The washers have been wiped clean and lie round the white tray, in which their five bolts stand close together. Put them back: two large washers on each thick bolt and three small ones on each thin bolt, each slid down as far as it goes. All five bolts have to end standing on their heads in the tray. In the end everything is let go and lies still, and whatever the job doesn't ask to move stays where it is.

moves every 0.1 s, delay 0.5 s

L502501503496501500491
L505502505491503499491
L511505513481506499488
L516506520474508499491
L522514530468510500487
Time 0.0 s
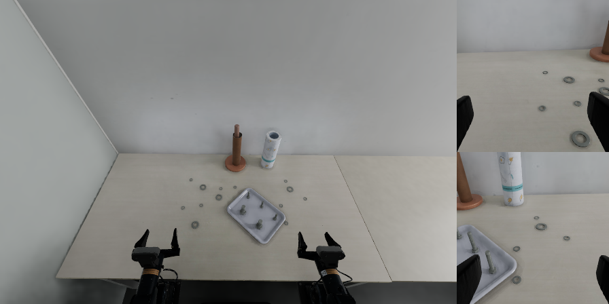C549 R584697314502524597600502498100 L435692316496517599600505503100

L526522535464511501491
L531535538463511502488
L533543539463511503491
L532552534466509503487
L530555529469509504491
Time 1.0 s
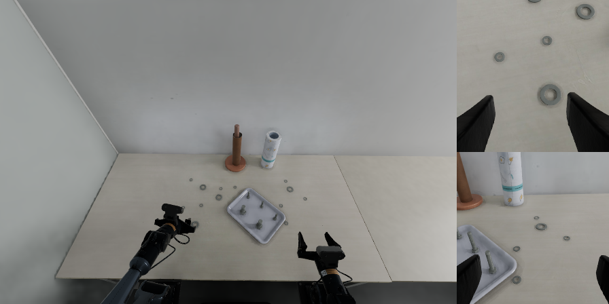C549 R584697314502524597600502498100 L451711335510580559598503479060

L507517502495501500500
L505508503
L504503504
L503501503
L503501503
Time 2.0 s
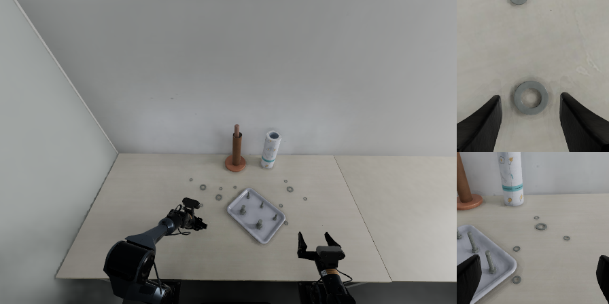C549 R584697314502524597600502498100 L459733339509595531595501470050

hold
hold
hold
L499505499
L499510498
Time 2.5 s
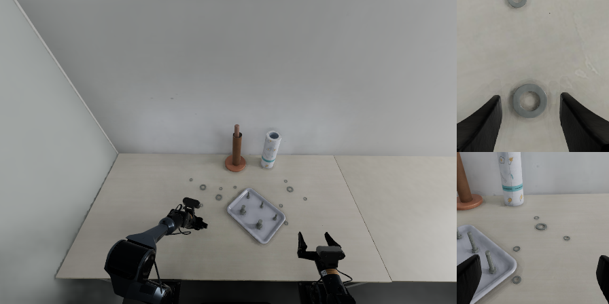C549 R584697314502524597600502498100 L460733339509595531595500470050

L498514497
L497518494
L497518493
L497516494
L497512494
L497509494
L497507494
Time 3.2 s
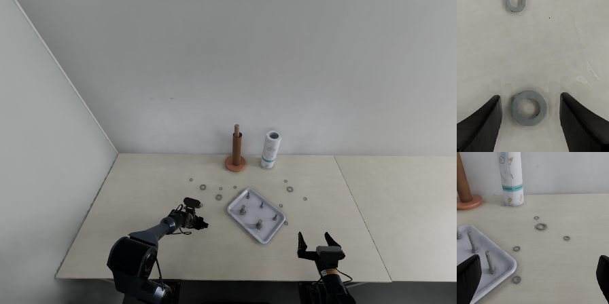C549 R584697314502524597600502498100 L460735340510594532595500470050

L497505494
L497504494499500501493
L497504494498500501493
L497504493
L497503495
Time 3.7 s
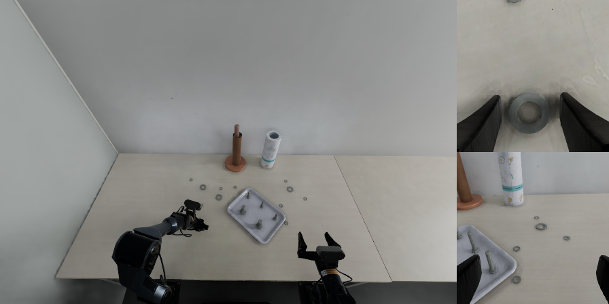C549 R584697314502524597600502498100 L460739340510594533595500470050

L498502496
L499501497
L499500498500500500488
L499499498500500500488
L499499499500500500494
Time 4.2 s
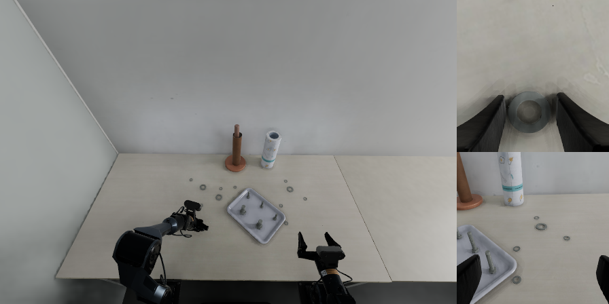C549 R584697314502524597600502498100 L460740340510594532595500470044

L500498499
L505492502500501500500
L510485506500503500500
L526474517500506500506
L541464529502510499500
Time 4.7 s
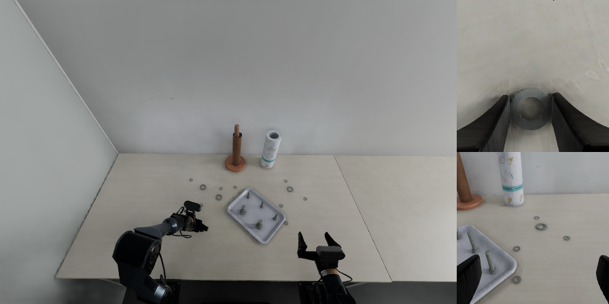C549 R584697314502524597600502498100 L460740339509594532595501470036

L556457534503512498500
L563457531502514498500
L568460522500514499500
L570462517500514500500
L572464509500514500500
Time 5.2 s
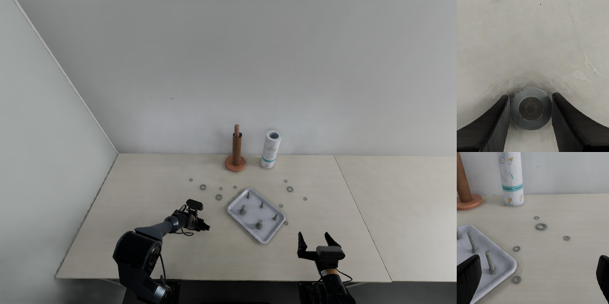C549 R584697314502524597600502498100 L464737340510595529594501466036

L572465504500514500500
L574467495500515500500
L574469490500515500500
L573476482501514500500
L572481478501514500500
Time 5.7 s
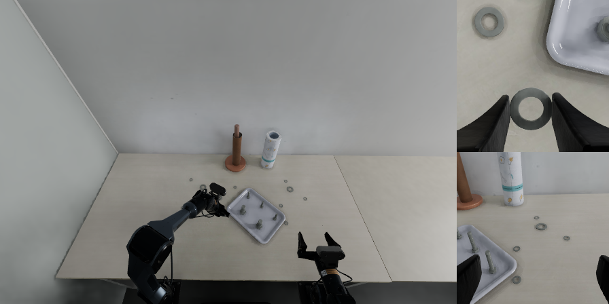C549 R584697314502524597600502498100 L490722351517595527585500448036

L564493476501512500500
L556502477501511499500
L540512483501507499500
L529517489501505499500
L518514496502502498500
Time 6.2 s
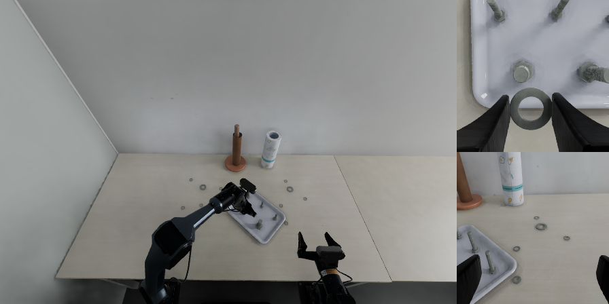C549 R584697314502524597600502498100 L520711347521595523572501430036

L513508501502501497500
L508501503502500497500
L506498502
L504497501
L504496501
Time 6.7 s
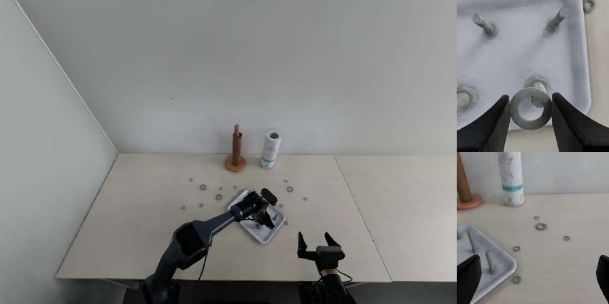C549 R584697314502524597600502498100 L538717338522596519562501422036

L504496501
L504496501
L504496501
L503496500
L502497500
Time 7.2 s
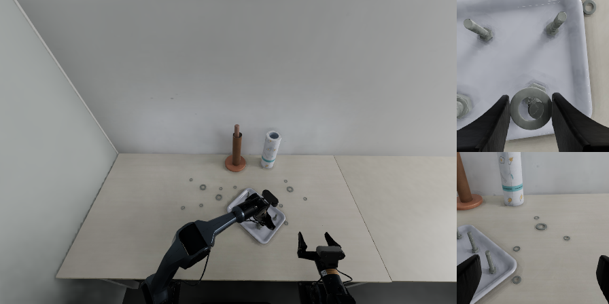C549 R584697314502524597600502498100 L539720339523595519562501422036

L502497500
L501497501
L501497500
L501498500
L501498500
L501498501
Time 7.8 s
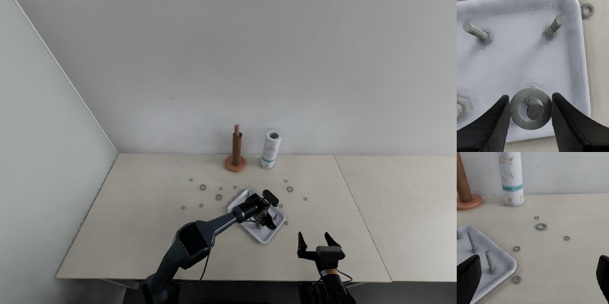C549 R584697314502524597600502498100 L540719339523595520562501422036

L501498501
L501498501
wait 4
L499501498
L498503495
L498504494500501500500
L497506493
L497506494
L497506495
L497505497
L497504498
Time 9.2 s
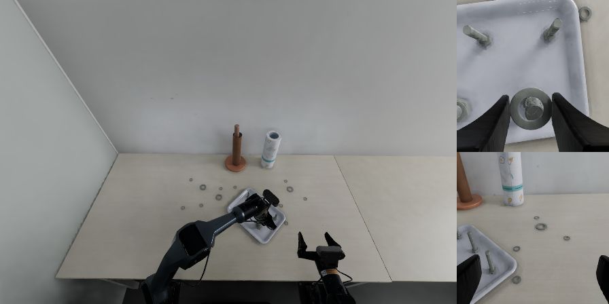C549 R584697314502524597600502498100 L540719339525595520562501422036

L497503498
L497503498
L497503498
L498502498
hold
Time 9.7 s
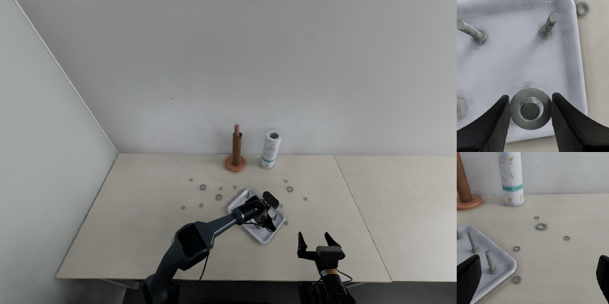C549 R584697314502524597600502498100 L540720337525595520562501421036

hold
hold
hold
L499502500
L498503499
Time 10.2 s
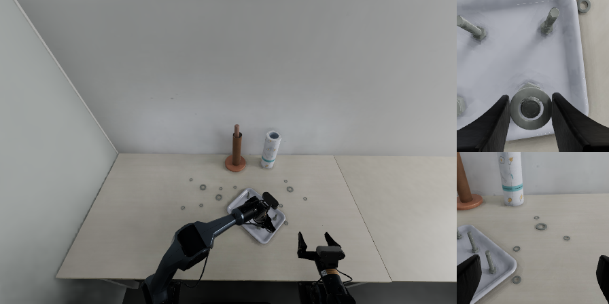C549 R584697314502524597600502498100 L539721337524595520562501421036

L498504499
L498504499
L499504500
L500504500
L500504500
L500505500
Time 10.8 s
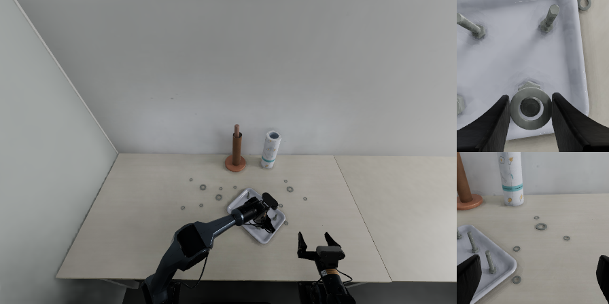C549 R584697314502524597600502498100 L539721337524595520562501421036

L500506500
L500506500
L500507500
L500508500
L500510500
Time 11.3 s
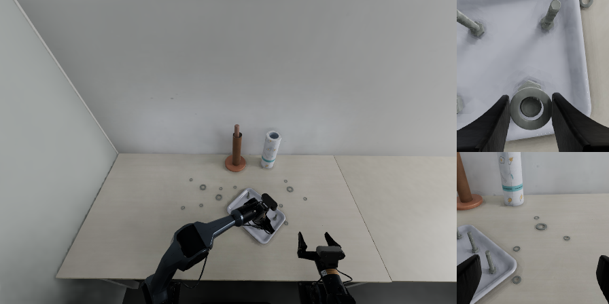C549 R584697314502524597600502498100 L539723336525595520561501421036

L500512501
L500512500
L500514500
L500515500
L500514500
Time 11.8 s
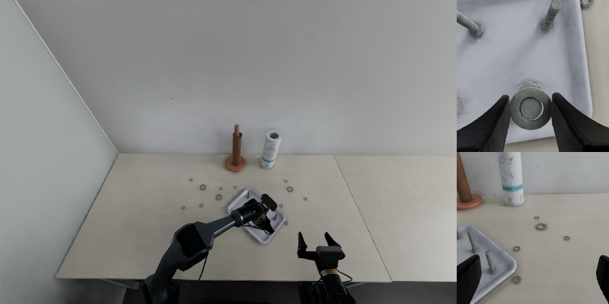C549 R584697314502524597600502498100 L539723336525594521561501421036

L499514500
L499515500
L499513500
L499514500
L499515500
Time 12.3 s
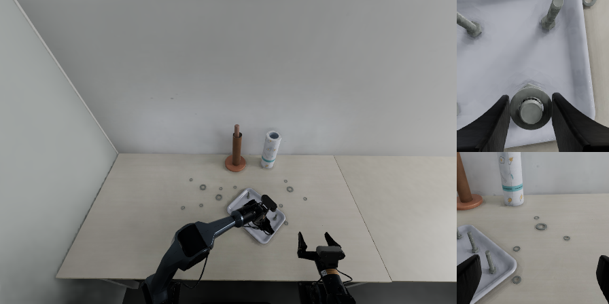C549 R584697314502524597600502498100 L539726337525594521561501421036

L499513500
L499511500
L499509500
L499508500
L499507500
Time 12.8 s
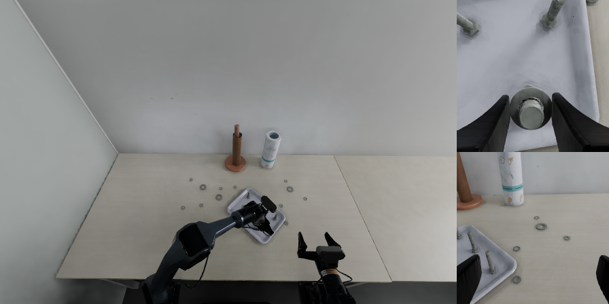C549 R584697314502524597600502498100 L539728337526594521561501421036

L499504500
L500501500
hold
hold
L500500500500500500514
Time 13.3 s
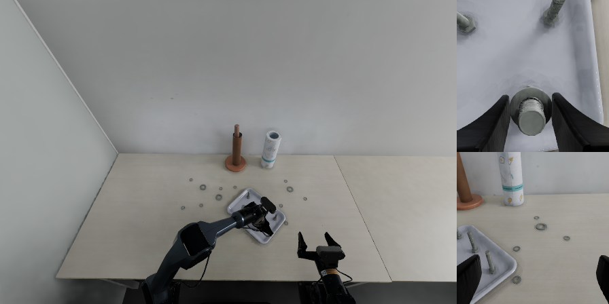C549 R584697314502524597600502498100 L539731337525595520561501421036

L500499500500500500514
L500491500500500500508
L499483500
L495463502
L492444505501499499500
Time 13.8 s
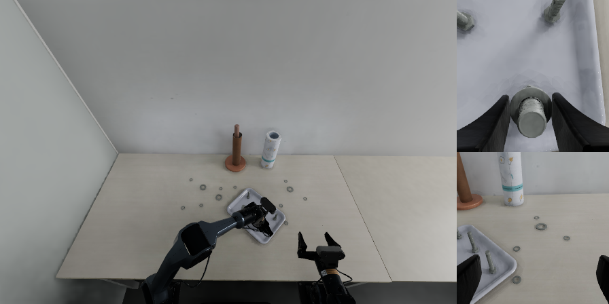C549 R584697314502524597600502498100 L539731336524595520562501421038

L482433515501496498500
L470433524501493498500
L457453537500489499500
L450472545500487500500
L448495548500486500500
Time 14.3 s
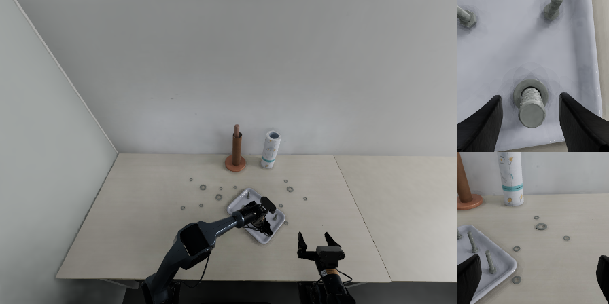C549 R584697314502524597600502498100 L538727336523595519562501421049

L449508548500486499500
L450520545500486499500
L450529543500487499500
L452537537499488499500
L453541533499489499500
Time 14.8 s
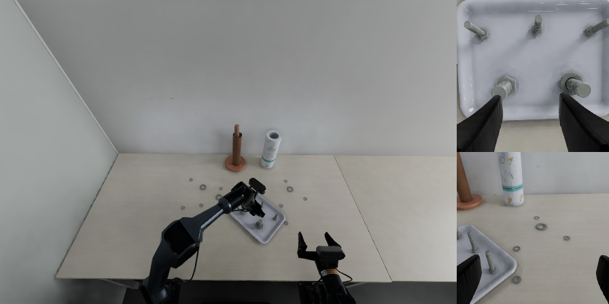C549 R584697314502524597600502498100 L524709350521595524572502431049

L459539527499490499500
L463535522500491499500
L471529516500493499500
L477525512500495499500
L485519507500497499500
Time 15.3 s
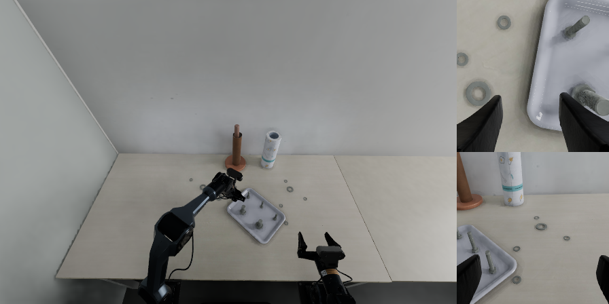C549 R584697314502524597600502498100 L503719368515595528584502447049

L491514504
L496507501
L498503500
hold
hold
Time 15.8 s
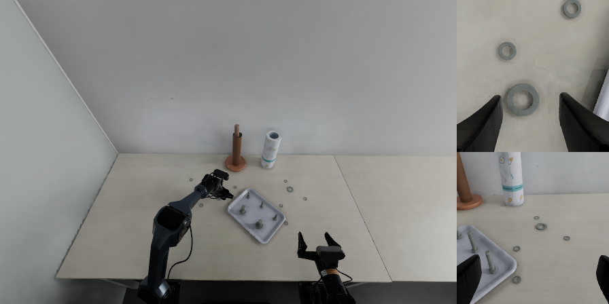C549 R584697314502524597600502498100 L489732376512595529590502456049

hold
L499506499
L499511498
L500515497
L500516497
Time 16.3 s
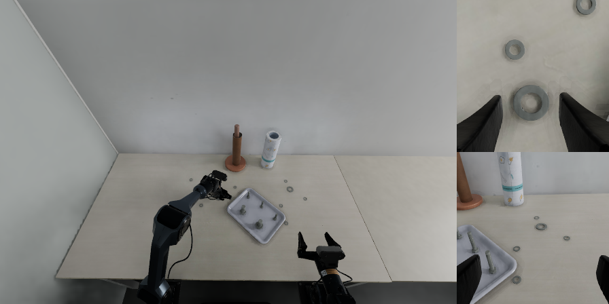C549 R584697314502524597600502498100 L488735377512595530590502457049

L500513498
L501509499
L501505500
L501503500
L501502499500499500494
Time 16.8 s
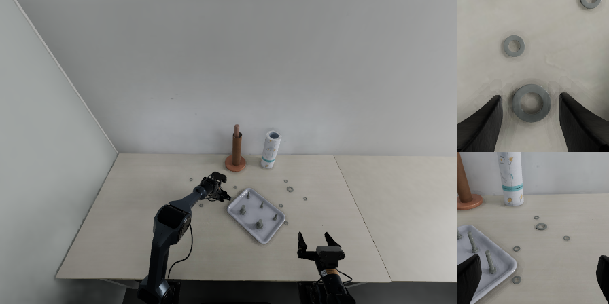C549 R584697314502524597600502498100 L488738376513595530590501457049

L501501499500499500494
hold
hold
hold
hold
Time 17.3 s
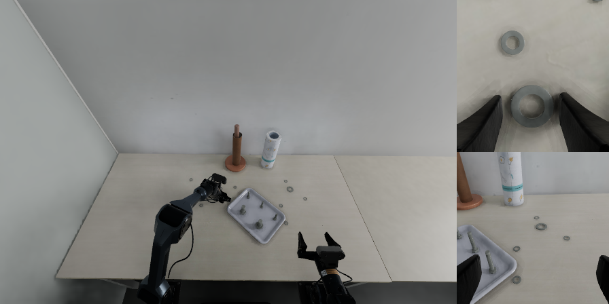C549 R584697314502524597600502498100 L488741376513595530590501457048

L499500500499500500488
L499500499499500500488
L500499499500501500494
hold
L502491499
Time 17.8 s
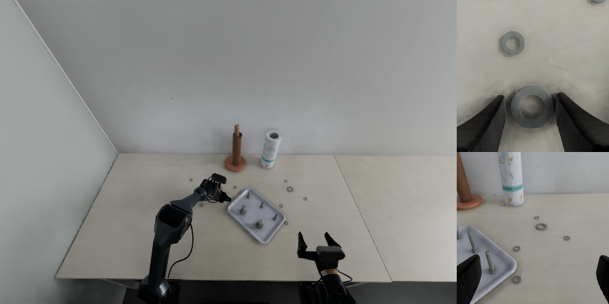C549 R584697314502524597600502498100 L488741376513595530591501458044

L504482498
L515466494499504500506
L528450492500506500500
L543439487502509499500
L551436482503511499500
L554442474502512499500
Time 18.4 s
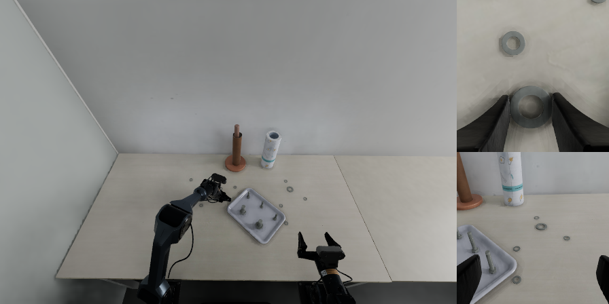C549 R584697314502524597600502498100 L487740376513595530591501458036

L553449470502512499500
L549463469502511499500
L545475470502510499500
L533492478502507499500
L524504486502505499500
